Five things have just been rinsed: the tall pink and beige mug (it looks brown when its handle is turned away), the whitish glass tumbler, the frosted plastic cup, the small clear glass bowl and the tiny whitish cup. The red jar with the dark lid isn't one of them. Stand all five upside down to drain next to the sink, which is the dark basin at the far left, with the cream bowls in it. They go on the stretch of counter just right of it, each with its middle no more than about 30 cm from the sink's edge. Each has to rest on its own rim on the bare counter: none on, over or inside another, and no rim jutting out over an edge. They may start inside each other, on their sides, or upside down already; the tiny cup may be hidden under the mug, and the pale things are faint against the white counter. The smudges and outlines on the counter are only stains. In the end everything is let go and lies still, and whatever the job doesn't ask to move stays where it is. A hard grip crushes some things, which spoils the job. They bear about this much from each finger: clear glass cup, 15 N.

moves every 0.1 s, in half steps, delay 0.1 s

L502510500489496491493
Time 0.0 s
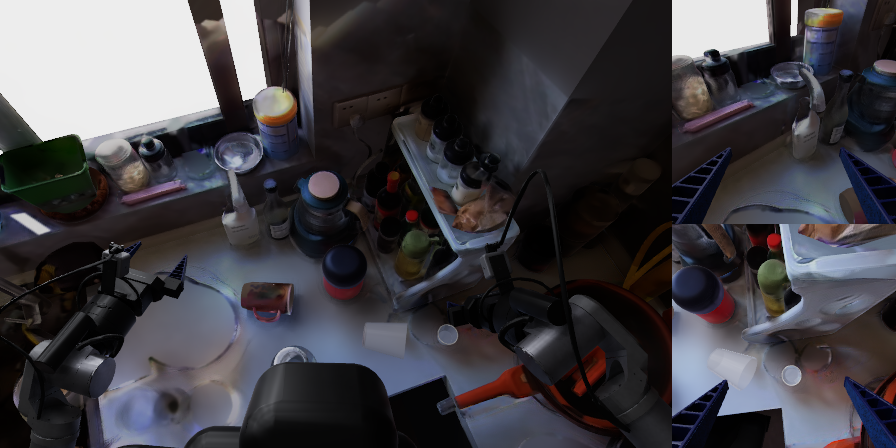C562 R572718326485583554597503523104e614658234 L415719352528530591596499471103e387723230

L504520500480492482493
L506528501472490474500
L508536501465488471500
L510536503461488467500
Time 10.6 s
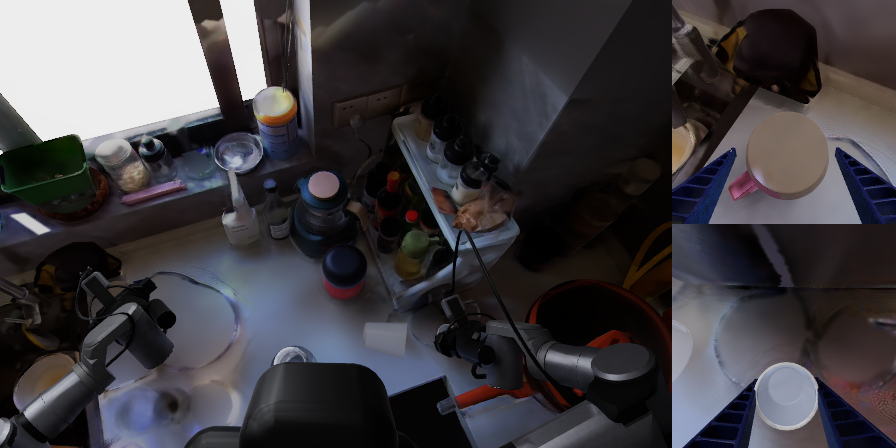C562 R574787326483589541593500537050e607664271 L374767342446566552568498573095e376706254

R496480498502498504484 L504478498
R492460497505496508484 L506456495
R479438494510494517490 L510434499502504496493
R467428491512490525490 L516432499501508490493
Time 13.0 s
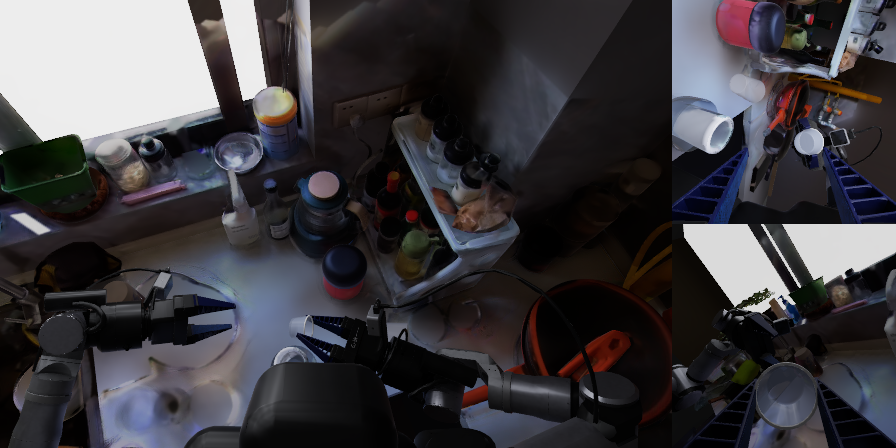C562 R483716312408485536524553582050e607692268 L457723316596522519516405528072e384719243

R460480506505498514490e456674385 L543476482500524456500
R490494503e474644370 L539480485498524456500
Re482632365 L531484489499520464500
Re482632365 L526488494499516470500
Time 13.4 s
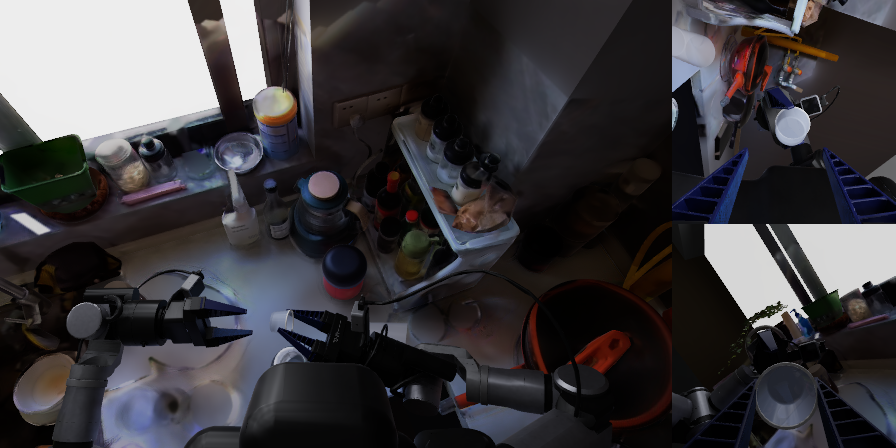C562 R478714313409479535520552583050e603699271 L465718313600492502491405529072e392728249

Re482632365 L512492499501508484500
Re482632365 L504500502
Re482632365
Re482632365
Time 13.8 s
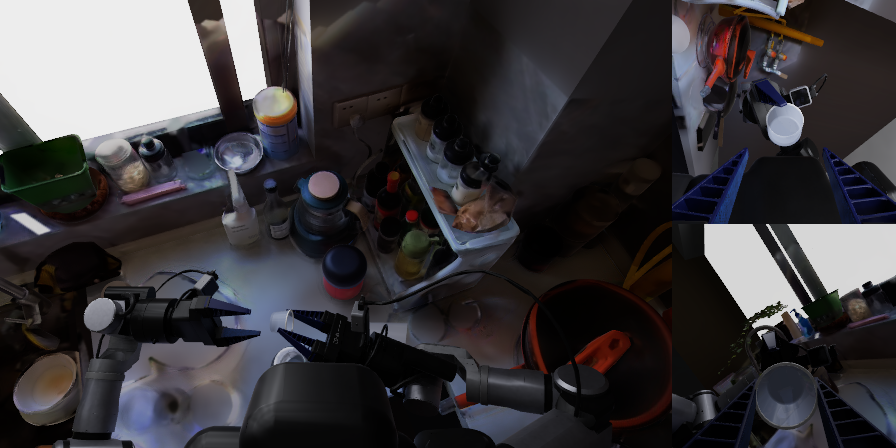C562 R478714313409479535520552583050e603699271 L467718313599484499485406530072e397731252

Re482632365
L512498499
L524496500
L536496499502502500488
Re496478522 L542496498500502500488
Re494472527 L540494496500500500488
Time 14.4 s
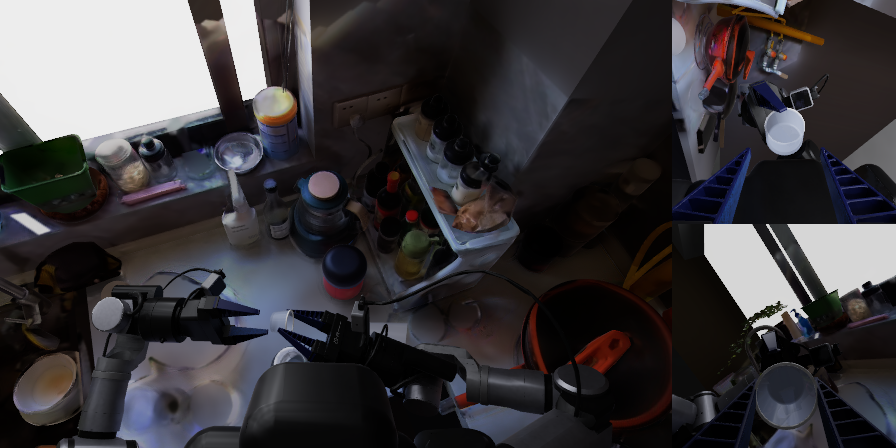C562 R479714313409478536520553583050e603698272 L473717313599484499485405529061e398732252

L534494497500500500493
L524498498
L518498498
Re492472527 L510498499500500500474
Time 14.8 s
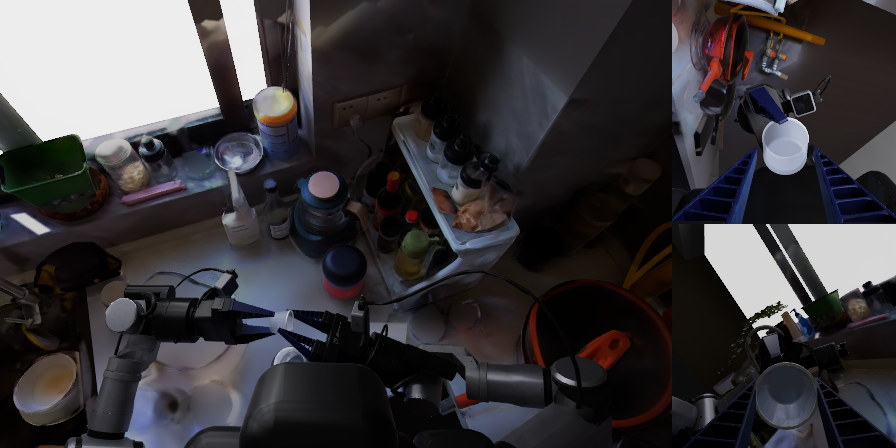C562 R478714313409479535520552583050e602695274 L478716312599484499485405529055e400733252

Re491468531 L504500500500500500474
L502500500500500500484
L502500500500500500486
R500502500500500500523 L502500500500500500486
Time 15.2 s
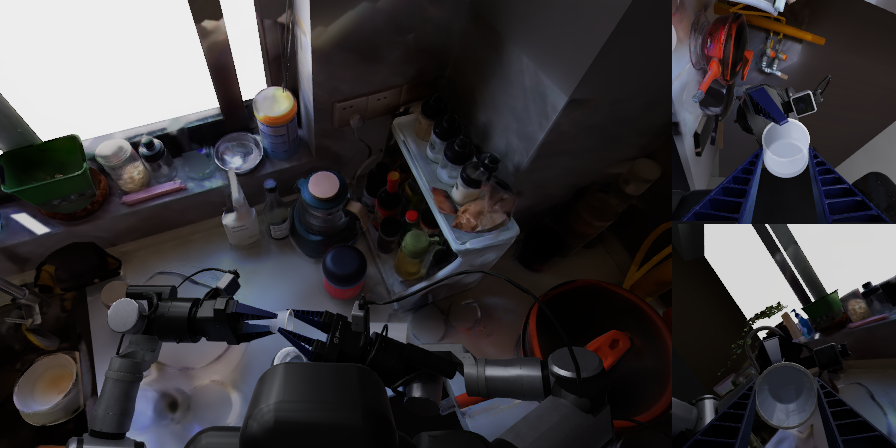C562 R478714313409478535520553583050e602692277 L479716312599484499485405529043e400733252

R500502500500500500523e490474525 L502500500500500500486
R520508494500498496517e501456516 L482504502501500506490
R541516488503496490500 L464510503501500510490
R566532492506496479512 L449520511504500520490
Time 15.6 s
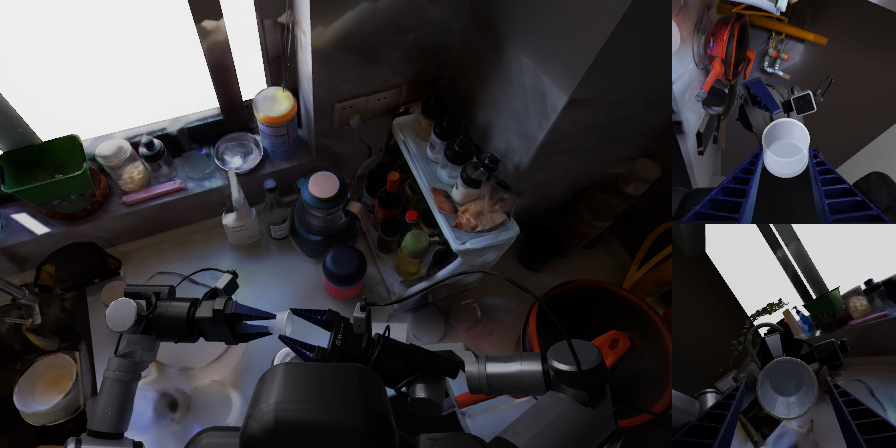C562 R482716311407482533520551584071e603686278 L476717312599488498489405528043e398731253

R576544493509492471512 L443526515504500528490
R586564500513490461517 L442538525506498540490
R593578510514488455511 L442548529508498547490
R598584517514490453515 L439556538509498551490
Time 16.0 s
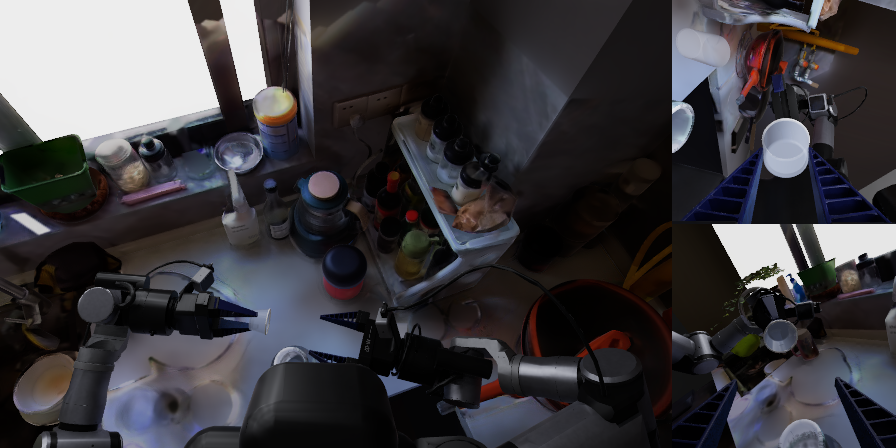C562 R498729309403505523523538590093e608674272 L464725316599515499515404524043e390723257

R600586521514490455510 L436562544509498551490
R602586521512488455506 L432568546507500552490
R602584523512488455500 L428572551506500550490
R605578525512490455500 L423572555506500550490
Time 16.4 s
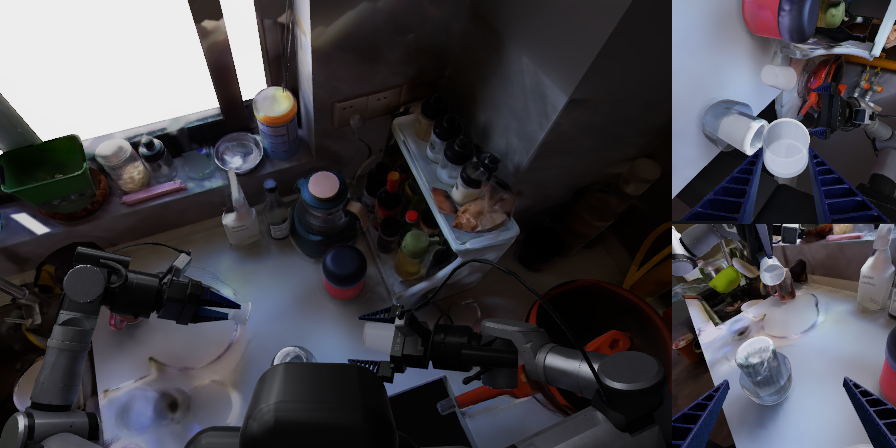C562 R519748312408536516525520595102e608666270 L450740326586550502549415520043e384713265

R607576525510490455500 L421572555506500550490e488448541
R605568525510488455500 L417570556506500550490e494450541
R600564521508488455500 L412572554506500550490
R586552517507490463500 L414568554506502550490
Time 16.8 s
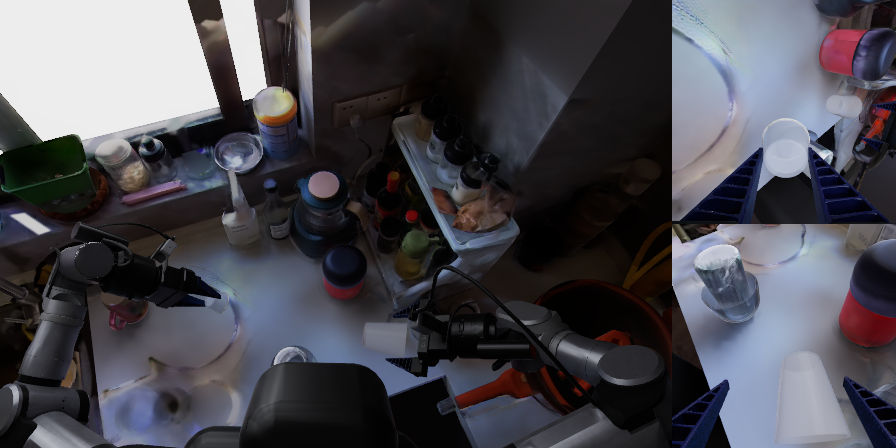C562 R540764317424564513521505598102e607662271 L433756337562578504577438516043e384704273

R571542512503492470500 L414566552506502550490
R539520505501496484500 L420562547506502550490
R510500501 L423560543506502550490
R502496496 L437554538504502548490
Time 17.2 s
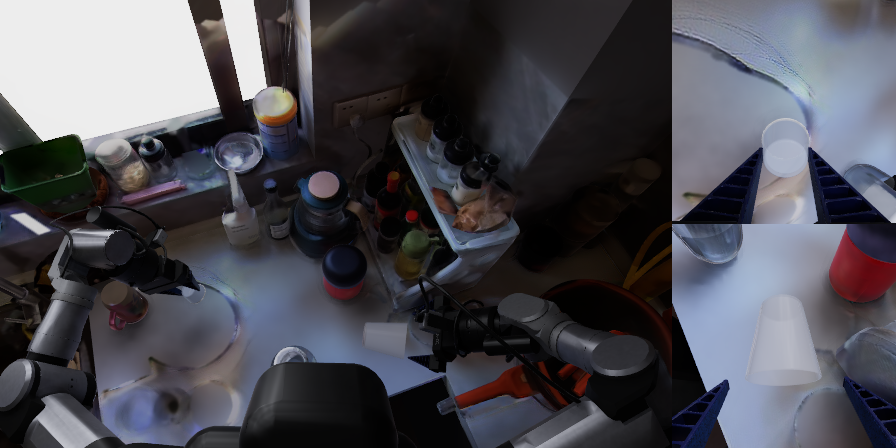C562 R549770319434574512518499598102e605660274 L415769348530595508594469513043e387701280

R502496496 L447550531504502546490
R502496496 L464540521505502538490
R500496496 L475534512503502532490
R500496498 L491518507502502518490
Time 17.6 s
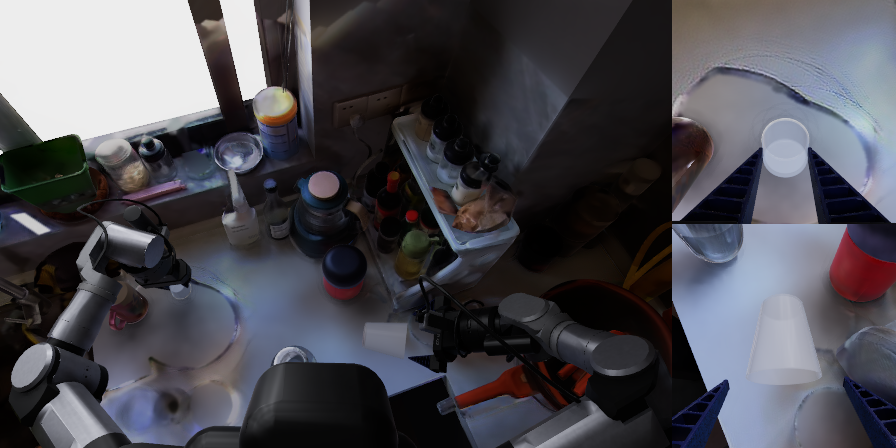C562 R549769319433574512518500598102e605659274 L406778352501599511599498511043e391701284

L500504502
hold
hold
hold
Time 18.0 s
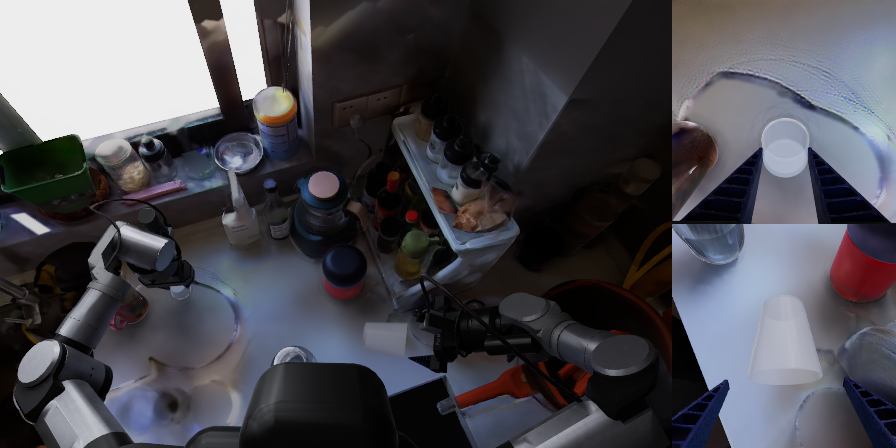C562 R549769319433573512517500598102e604660274 L406779353499599511599500511043e392702285

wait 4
R488510501 L500510500
R478522502 L500518500
R468536501 L502526498
R460544504 L502528498
R458546506500500500484 L502524498
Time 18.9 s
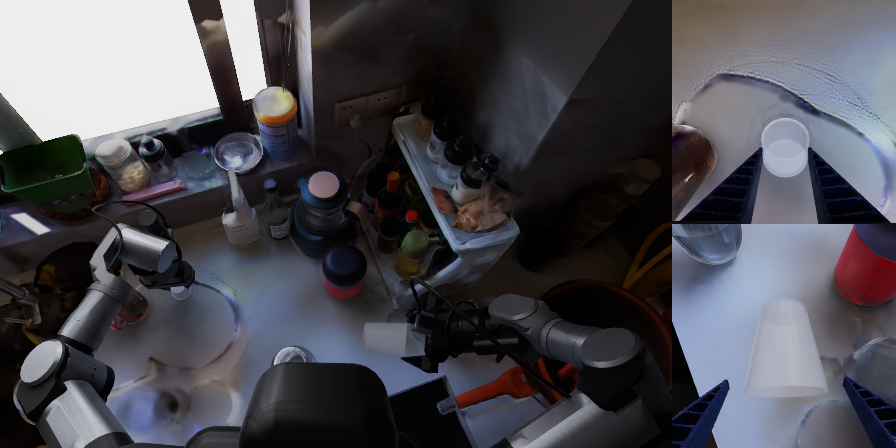C562 R543775320433573512517500598102e603664278 L406783353499599512599500512043e392703285

R460544506500500500484 L500520496
R470536503498500500490 L500512498500502500522
R476528502 L502506498498502500522
R488516503 L502502498498502498516
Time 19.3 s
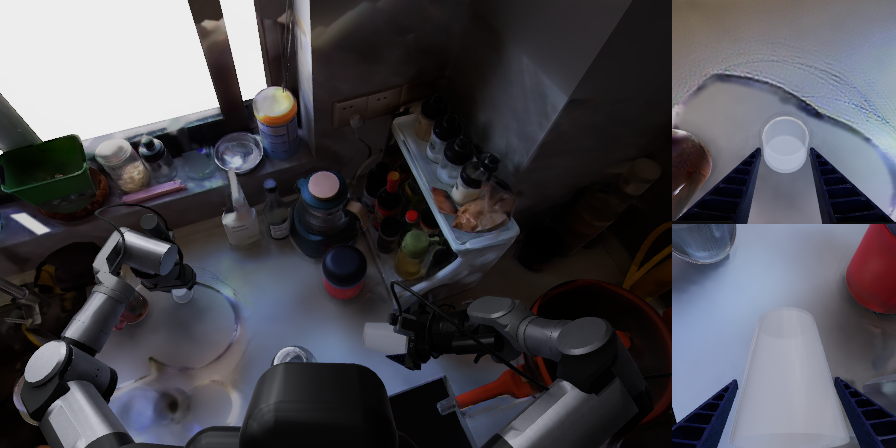C562 R536783321433573511517501599087e600669283 L406785353499599511599500512061e393704285

R496506500
hold
hold
hold
R500500500500500500495
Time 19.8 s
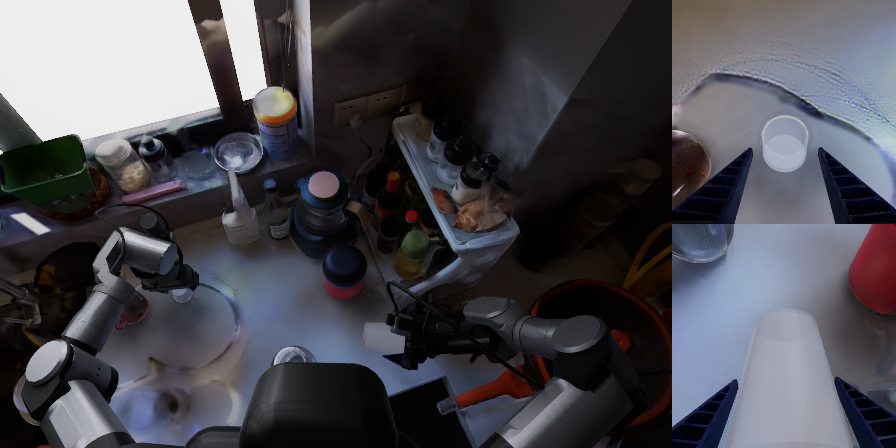C562 R536783321433573511517501599087e599671284 L406785353499599511599500511063e393704285

R500500500500500500495
R500500500500500500494
R500500500500500500494
R500500500500500500494
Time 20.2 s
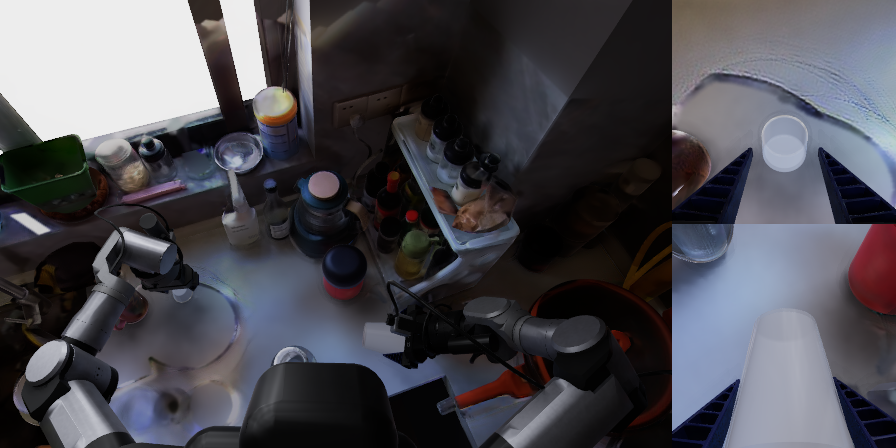C562 R536783321433573511517501599079e599671284 L406785353499599511599499511063e393704285

R500500500500500500494
R500500500500500500495
R500500500500500500495
R496478498498500502507 L502480500500500498500
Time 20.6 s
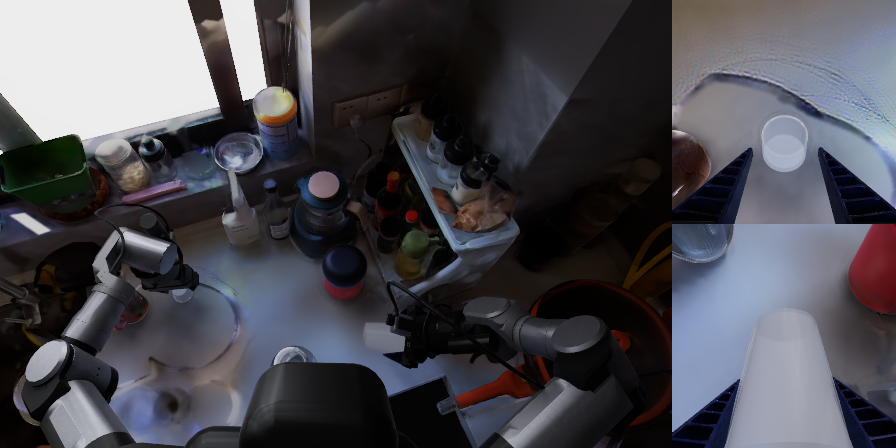C562 R536783321433573511517501599078e599669284 L406785353499599511599499511063e393704285

R492458495494502503500 L504460498500500496500
R475434488487502507500 L514440495501500484508
R462422477479500510500 L525434490500500474508
R441418471473500512500 L536436477499502464511
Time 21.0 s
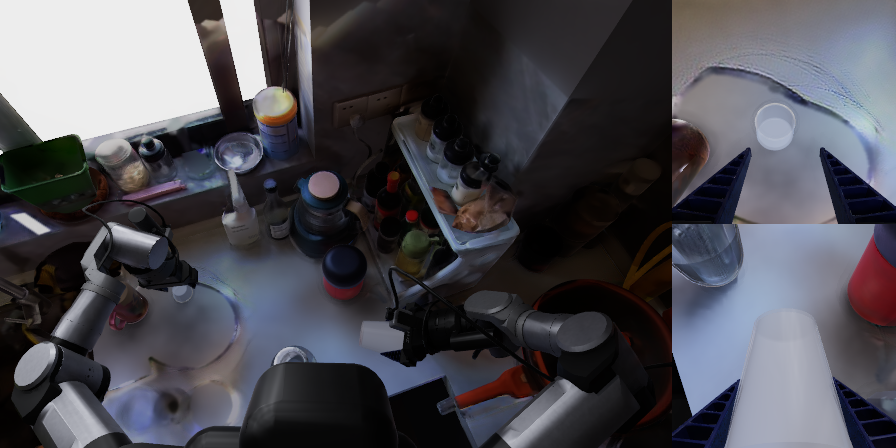C562 R531772318430571505519511598078e597662284 L409775351511599510599488510070e389701283

R427418464469500515500 L553438467498504454508
R416420461467500515500 L562438456498504450516
R414422463467500513500 L572436451498504450513
R409424468465498513500 L575434445496504450507
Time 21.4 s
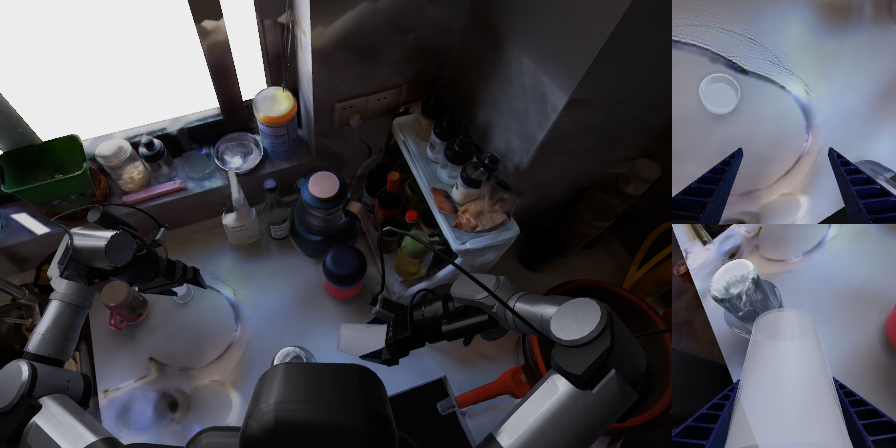C562 R515755311423563490518536591078e590654288 L424761342546588507588453508088e384701276

R407424474465498511500 L575432441495504448500
R409422488463498511500 L571432440495506448500
R409420496459496512500 L569432438495506448500
R417426509459496510500 L567432442495506448500
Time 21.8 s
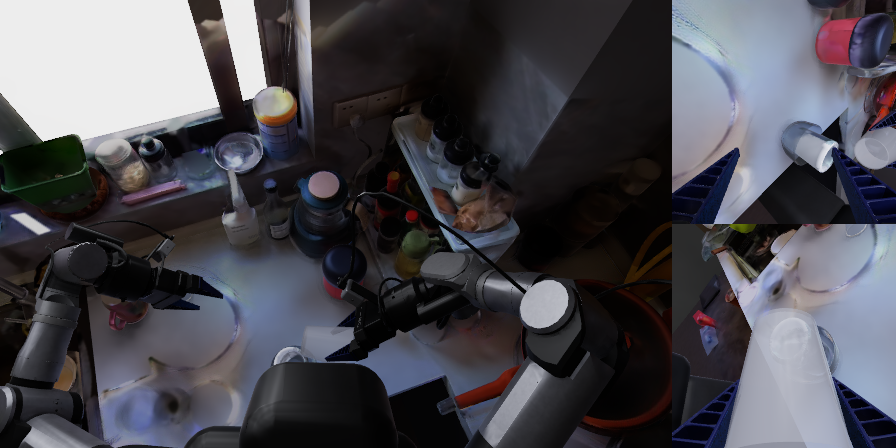C562 R496739307418550472513564576078e579651295 L440746330577564502564423507089e381705268

R421428517461496508500 L561434442495506448500
R437440518466498505500 L556438449495506448500
R451452516472498504500 L550442451495506448500e511536469
R475476510484498503500e491526511 L545452462494506450500e516536477
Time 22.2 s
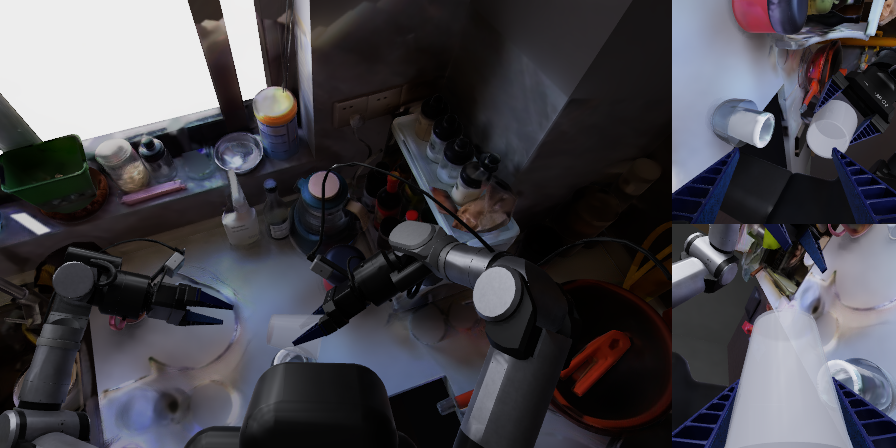C562 R482727309417537459509582557078e568653301 L452732319595530496530405507089e383713262

R492494505e512520503 L543462468492506455500
L536474477494504460500
L529484483495504466500
L515494491496502482500
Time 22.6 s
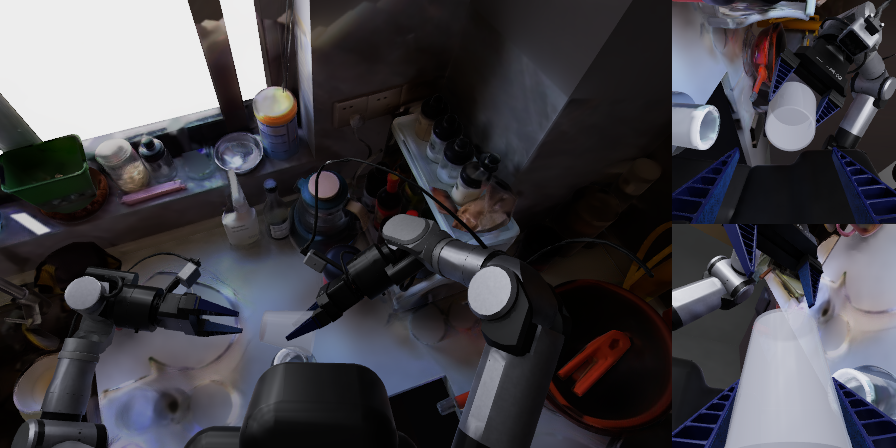C562 R481726310417536458508583555078e567656302 L459725314600500492501401510089e388720259

L506500497
hold
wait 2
L516500499
L534500495
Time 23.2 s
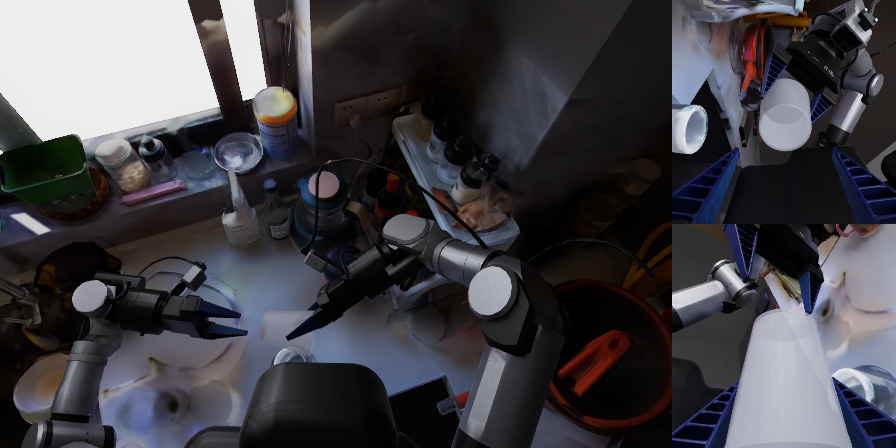C562 R481726310417536458508583555078e567656302 L461725314600498492499401510089e390723259

L549502492498502500495
L557502491498502502495
Re516510499 L555502491498500502494
Re518514498 L551500491498500500494
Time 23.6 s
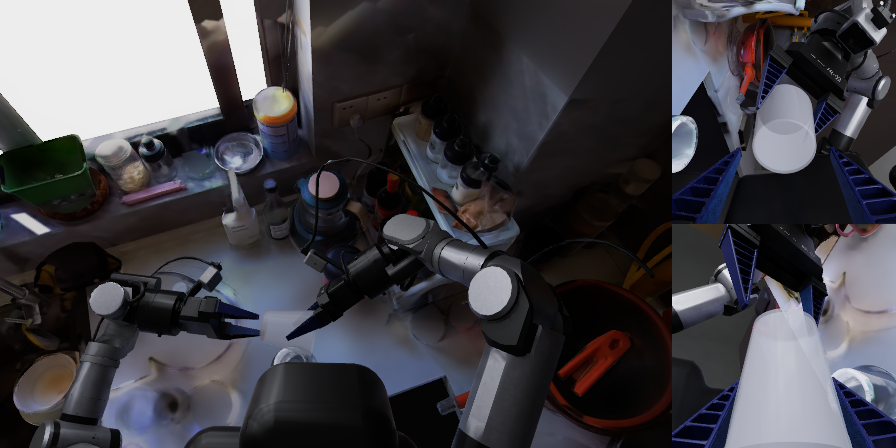C562 R481726310417537458508583555078e568656302 L471725313600499492500401510084e392725258

R498496500 L538502493498502500494
L528502496500502500494
L514500499500500500494
L506500497498500500494
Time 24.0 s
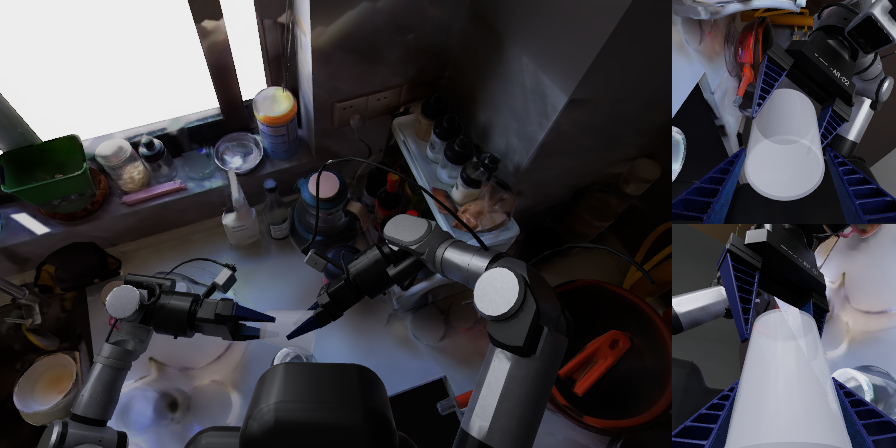C562 R481726310417536458508583555078e569657302 L477725312600498492499400510075e394726258

L502502500498500500494
L502502500498500500494
L502502500498500500494
L502502500498500500494
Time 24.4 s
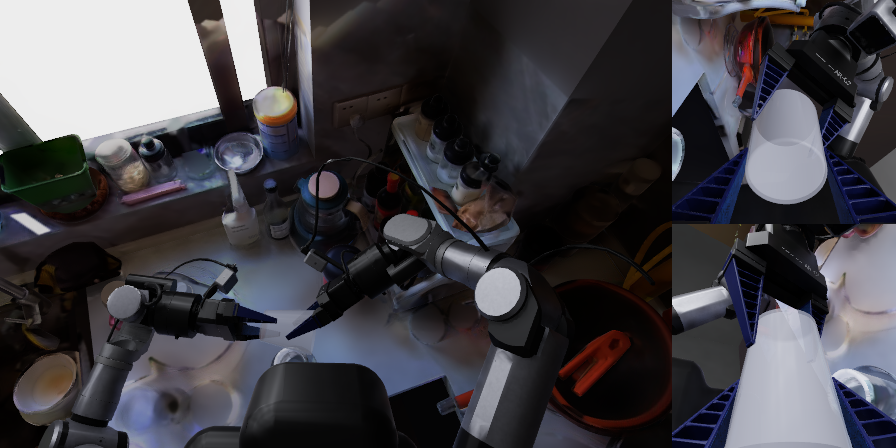C562 R481726310417536458508583555078e569657302 L477725312600499492499401510070e394727258

L500500500500500500495
L500500500500500500495
R500500500500500500525 L500500500500500500507
R500500500500500500525
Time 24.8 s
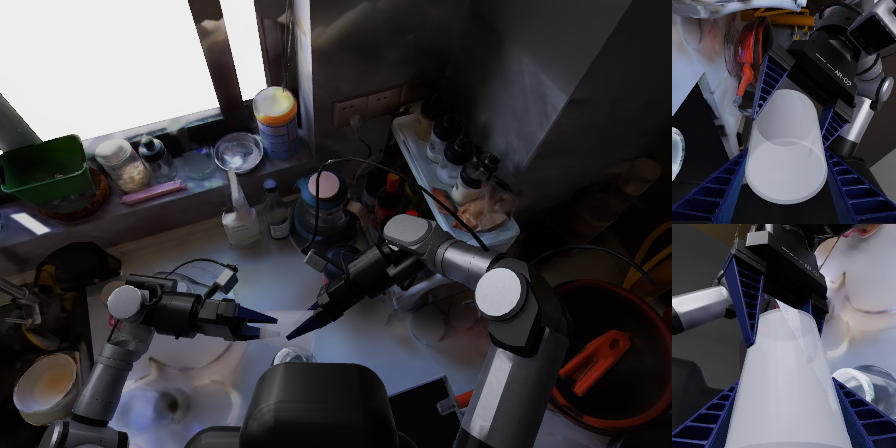C562 R481726310417536458508583555087e570658302 L477725312600499492499401511069e393726258

R511494507500500500515 L478502502500500502500
R523490512e522508494 L458502504500500504500
R530488517e525508492 L436510506501498516500
R526484518 L428516504504498526500
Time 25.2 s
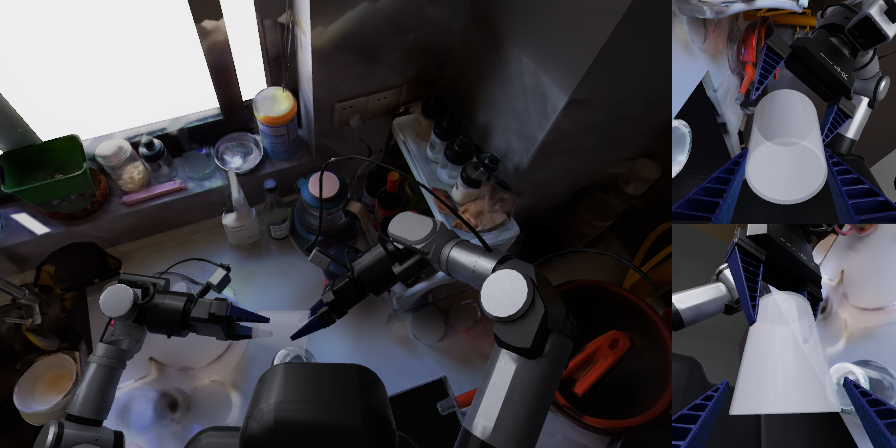C562 R485725311417536458508583555102e572658301 L470726312600503492504401511069e390723258

R515490511 L422526505505498538500
R507496505 L418536503506498548500
R508504501512500497500 L410544502507498554500
R512510503524500496500 L404552500507498554500
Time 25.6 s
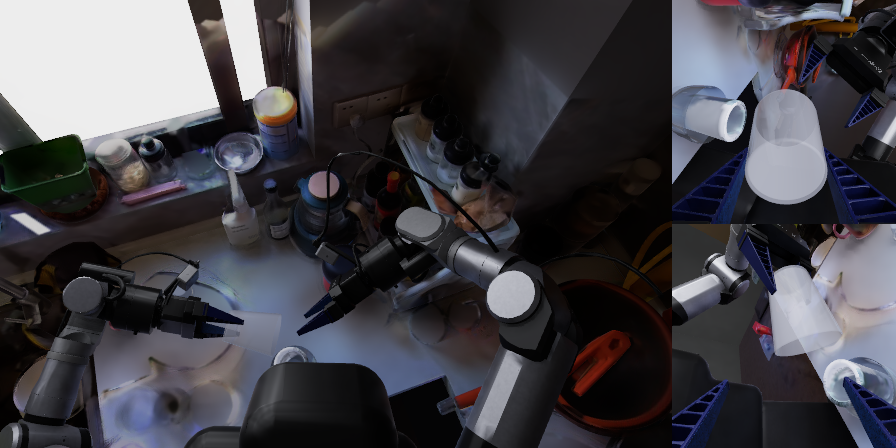C562 R487724313417538459509581558102e575657299 L453733313593535494535407507069e381712256

R512518497536498493500 L396556499507498554500
R511528491541498490500 L389556498505498554500
R505538484543496490500e532474473 L383554498505498552500
R502548478543494490500e526482478 L379554499507498552500
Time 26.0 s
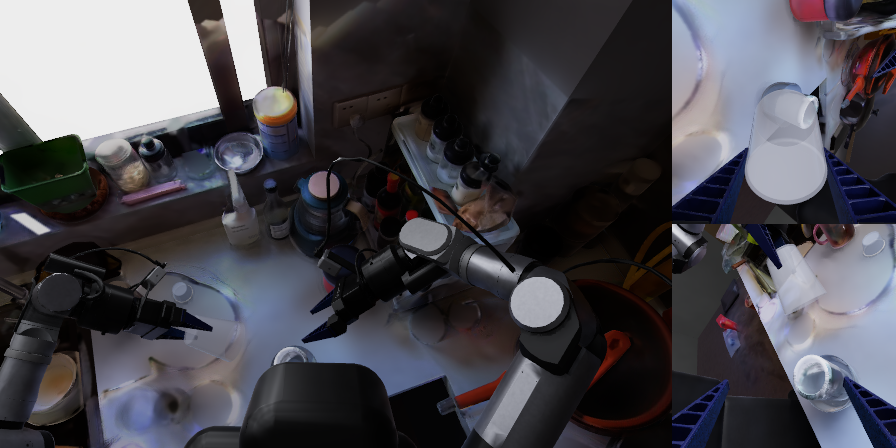C562 R490731313421554472513560579102e579651295 L431745313573568498568427505069e373699254

R495552470539492492500 L377552499505498552500
R495556466539492491500 L379548499505500552500
R497556466539492491500 L383546498505500554500e487446489
R497552464537490491500 L387544496505500554500e489452491
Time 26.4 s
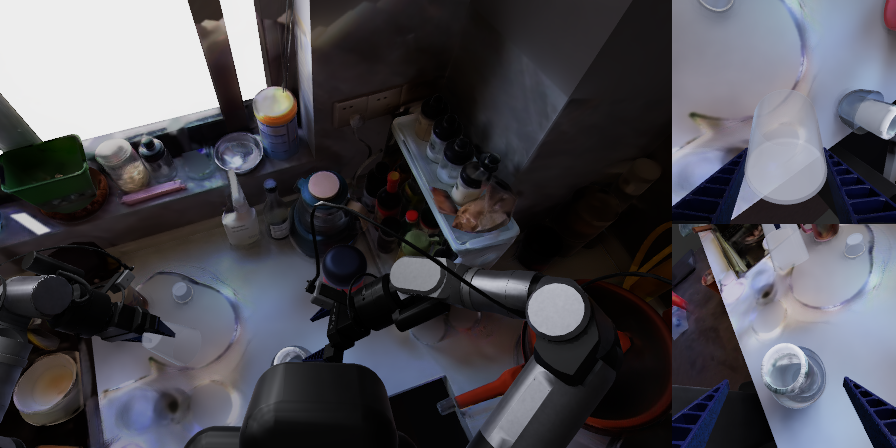C562 R489743308426566487511532594102e582649293 L405755314542591502591458504069e370689252

R501548466535488491500 L403544496503500552500
R505542465535488491500 L419542495502500550500
R508532473531490491500 L444534497502500542500
R508526475525490492500 L462528497501500534500
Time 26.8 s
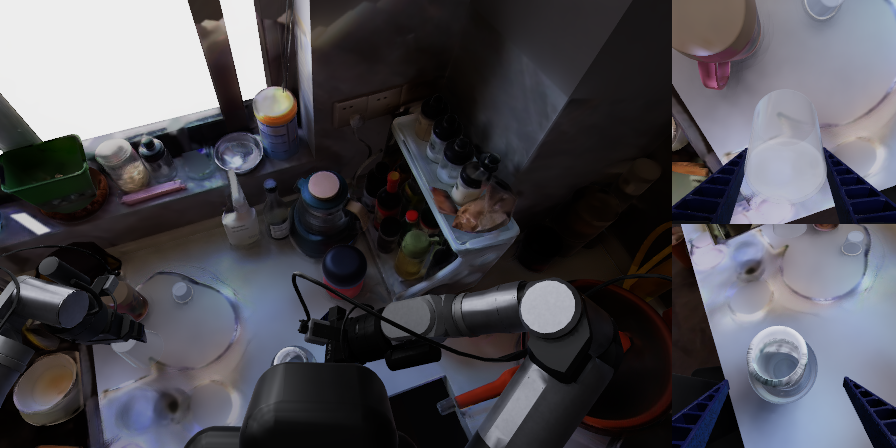C562 R490751302430572500506506600102e579647293 L388764313508600505600492505069e369683251

R505514486514494497500 L484514499502502518500
R503504492 L496502500
L496498500
hold
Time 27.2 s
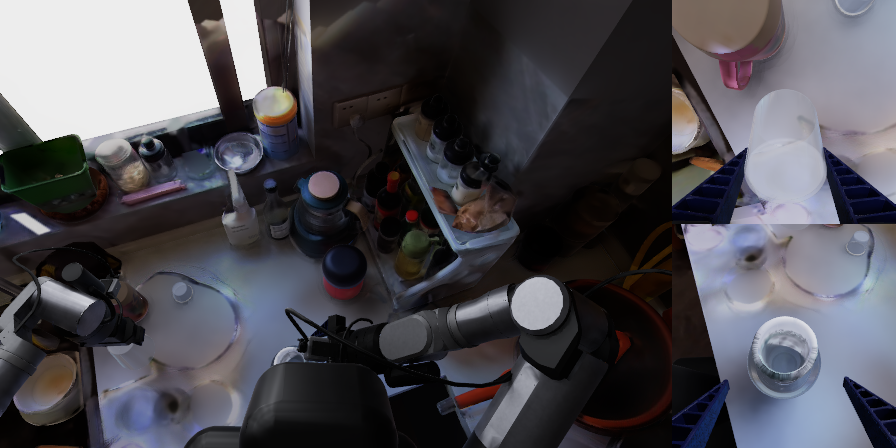C562 R490753301431573502503500600102e577646294 L386766313500600505600499505069e369683252

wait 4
R490510501 L500510500
R478520500 L500520500
R466532501 L502528498
R460538502 L502526500
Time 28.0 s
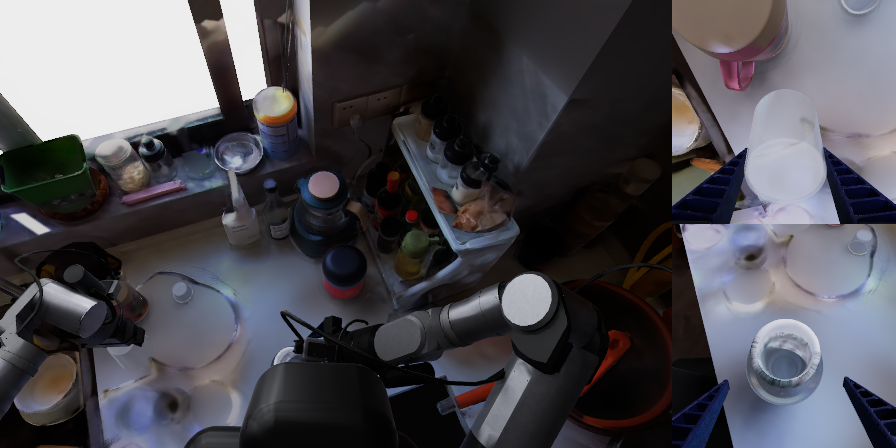C562 R486757300431573502503499600102e573650297 L385769313500600505600500505069e369685251

R458542502 L502522500
R458542502 L502516500
R466534503 L502510500500500498522
R474526502 L502504502500500498522
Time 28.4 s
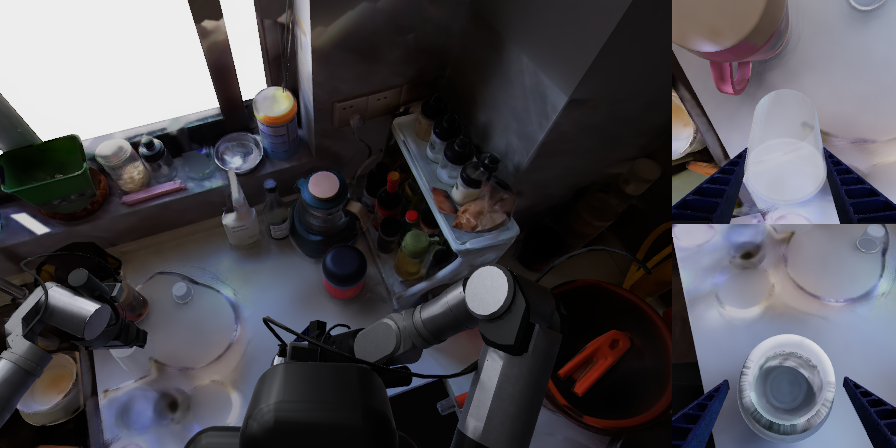C562 R479765300431573502502500600102e565656303 L385772313500600505600500505077e370687252

R486512503 L502502500500500500514
R494504501
hold
hold
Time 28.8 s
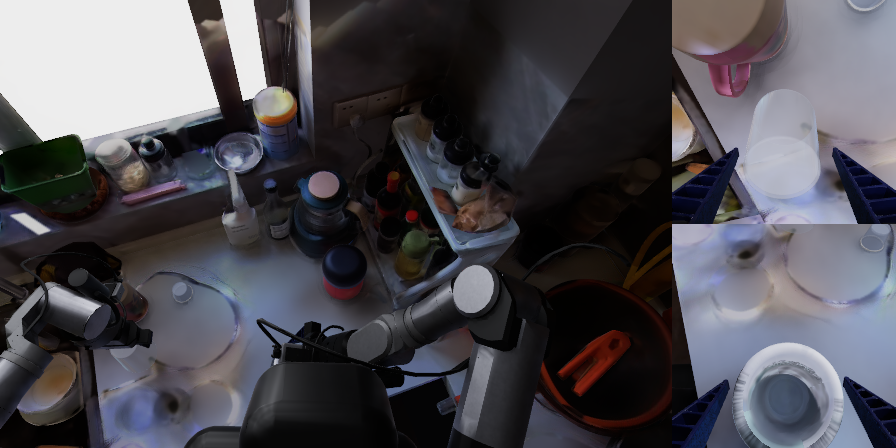C562 R477767301431573502502500600102e563658304 L385772314500600506600500504090e370687252

hold
R498500502498500498460
R498500502498500498460
R498498502500500500470
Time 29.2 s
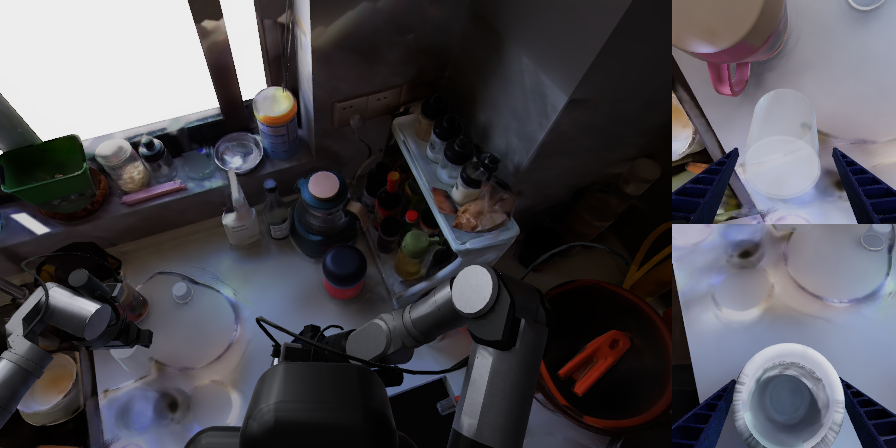C562 R477767301432573502503500600074e562658304 L385772313500600505600500505090e370687252

R500498500500500500485
R500476500500500500485 L500478500
R500456500500500500485 L500456500
R500432500 L506436503501500490500
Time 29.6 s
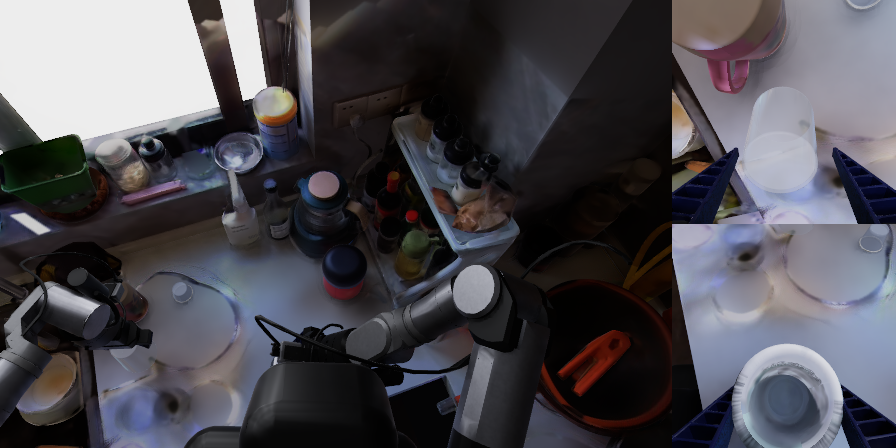C562 R477762301432573502503500600074e563654302 L386768313500600505600500505090e369685251

R502420500 L516432501502500482500
R506416501493504507490e545448464 L528436502503502470500
R512420503487510511490e567468460 L546444502504502459500
R525424506478516520490 L564452502506498453500
